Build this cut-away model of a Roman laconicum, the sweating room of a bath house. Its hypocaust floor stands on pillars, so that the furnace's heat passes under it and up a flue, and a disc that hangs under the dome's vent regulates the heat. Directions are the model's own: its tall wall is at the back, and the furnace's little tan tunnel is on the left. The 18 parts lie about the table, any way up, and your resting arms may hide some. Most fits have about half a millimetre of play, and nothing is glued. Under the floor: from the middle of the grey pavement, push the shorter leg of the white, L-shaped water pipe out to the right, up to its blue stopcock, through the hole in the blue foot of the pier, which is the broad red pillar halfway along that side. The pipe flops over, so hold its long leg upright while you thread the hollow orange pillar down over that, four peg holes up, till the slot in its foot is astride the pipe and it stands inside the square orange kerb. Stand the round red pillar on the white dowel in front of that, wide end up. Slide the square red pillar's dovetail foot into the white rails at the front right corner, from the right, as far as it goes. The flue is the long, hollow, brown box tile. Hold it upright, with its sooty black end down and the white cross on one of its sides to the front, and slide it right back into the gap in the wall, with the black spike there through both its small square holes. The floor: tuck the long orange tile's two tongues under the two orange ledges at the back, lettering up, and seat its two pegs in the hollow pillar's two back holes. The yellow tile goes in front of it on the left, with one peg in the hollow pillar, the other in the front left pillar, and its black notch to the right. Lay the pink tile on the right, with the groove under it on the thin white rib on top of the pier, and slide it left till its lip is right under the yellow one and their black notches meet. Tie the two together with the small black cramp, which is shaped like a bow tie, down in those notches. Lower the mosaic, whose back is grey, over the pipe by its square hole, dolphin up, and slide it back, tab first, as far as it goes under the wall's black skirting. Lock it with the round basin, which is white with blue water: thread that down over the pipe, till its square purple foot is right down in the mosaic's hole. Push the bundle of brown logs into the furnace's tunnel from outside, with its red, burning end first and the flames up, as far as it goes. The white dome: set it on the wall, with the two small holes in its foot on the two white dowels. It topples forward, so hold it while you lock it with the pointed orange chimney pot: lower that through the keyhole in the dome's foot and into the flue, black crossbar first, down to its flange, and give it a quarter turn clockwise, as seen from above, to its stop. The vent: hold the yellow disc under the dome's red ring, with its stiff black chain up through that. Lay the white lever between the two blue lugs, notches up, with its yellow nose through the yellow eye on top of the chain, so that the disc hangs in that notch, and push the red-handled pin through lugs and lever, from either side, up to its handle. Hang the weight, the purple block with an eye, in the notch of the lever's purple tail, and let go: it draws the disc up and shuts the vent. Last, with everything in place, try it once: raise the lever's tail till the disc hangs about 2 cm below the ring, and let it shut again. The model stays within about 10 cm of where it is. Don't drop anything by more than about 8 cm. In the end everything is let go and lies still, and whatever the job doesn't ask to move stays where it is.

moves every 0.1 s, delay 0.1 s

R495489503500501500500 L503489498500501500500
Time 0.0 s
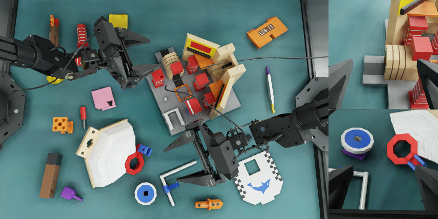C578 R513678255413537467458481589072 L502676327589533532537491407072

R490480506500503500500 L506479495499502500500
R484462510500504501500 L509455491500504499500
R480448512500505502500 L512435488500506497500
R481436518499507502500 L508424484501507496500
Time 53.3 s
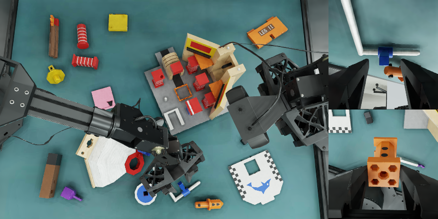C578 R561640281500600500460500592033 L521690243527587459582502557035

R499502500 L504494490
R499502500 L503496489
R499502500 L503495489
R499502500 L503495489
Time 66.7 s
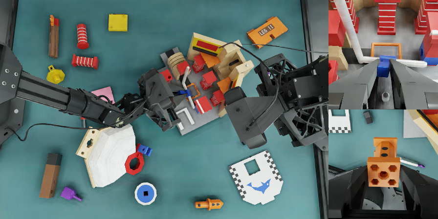C578 R561641281501600500460500592033 L524690303578548540546499411009

L500500500
hold
hold
L501499498
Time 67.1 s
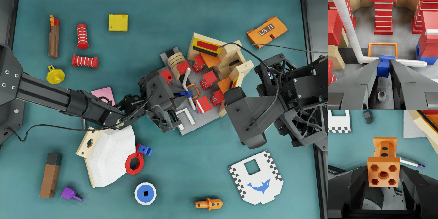C578 R561641281501600500460500592033 L524690303578548540546499411009

L499500502
L497499506
L497500506
L496499508
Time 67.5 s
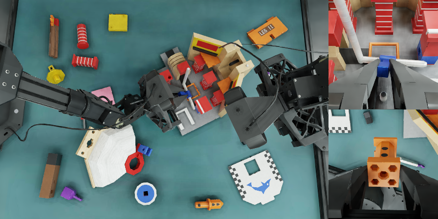C578 R561641281501600500460500592033 L524690304579547540545500411009

L495500509
L494499511
L495498512
L494499514
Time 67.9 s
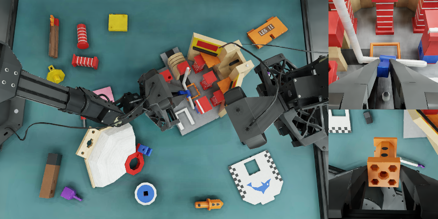C578 R561641281501600500460500592033 L524690304579547538543500410009

L493499515
L494499514
L494499516499497500492
L495499514499497500492
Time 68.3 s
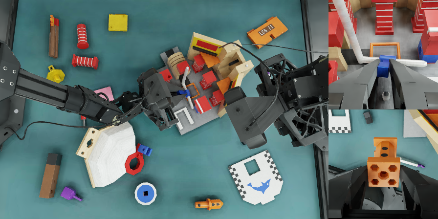C578 R561641281501600500460500592033 L523690304580547537542500409009

L495500515498496500492
L495498515498496500492
L495499515499496500492
L495500515499496500492
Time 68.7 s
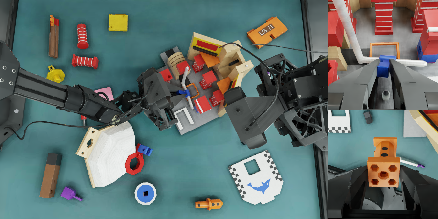C578 R561641281501600500460500592033 L523690304580547537542500409009

L495500514499496500492
L495499515499496500492
L495499515499496500492
L500499514501492500492
L502500512502490500492
L505500510502490499492
L508500506503491499492
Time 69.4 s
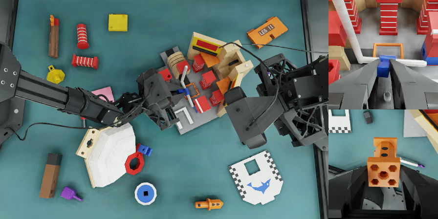C578 R561641281501600500460500592033 L523690305577547543548502412009

L508500503502493499492
L508499498502496499492
L507500495501498499492
L506499495
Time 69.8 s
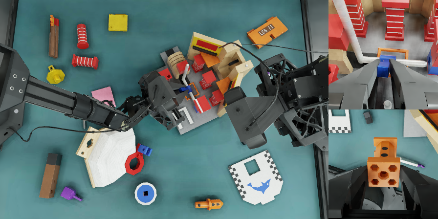C578 R561641281501600500460500592033 L525690307574545550554504416009

L504499495
L504498495
L504499495
L503499496
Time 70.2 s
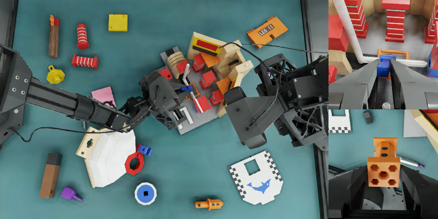C578 R561641281501600500460500592033 L525690307574545551555504416009

L503498495
L503499495
L503499496
L503499495
L503499496
L503500495
L502499496
L501500497
L501500497
L501499498
L501500497
L501499498
L501500497
L501500498
L501499498
L501500498
L501499497
L501499498
L501499498
L501500498
L502498496501501499492
L503497494502502499492
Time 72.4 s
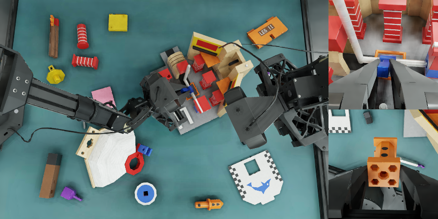C578 R561641281501600500460500592033 L526690306574544551554504416009

L503498493
L504498491
L505499490
L505499489
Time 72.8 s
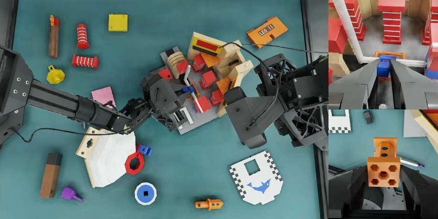C578 R561641281501600500460500592033 L526690306574543551555506416009

L506499487
L500500500500500500492
L500500500
hold
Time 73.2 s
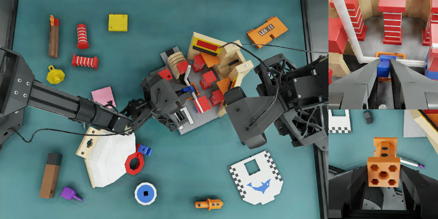C578 R561641281501600500460500592033 L526690306574543552555506417009

hold
L500499497
L500498495501500500492
L499498495
L500499497
L501498497
L501499497500501499492
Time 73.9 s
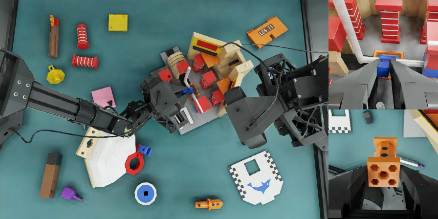C578 R561641281501600500460500592033 L526690305574543552555507417009

L502499496
L502499495499502499492
L502499494
L502500494
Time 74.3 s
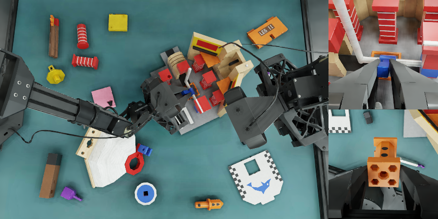C578 R561641281501600500460500592033 L526689305575542552554507416009

L504499492
L504500489
L505499490
L504500491499501501492
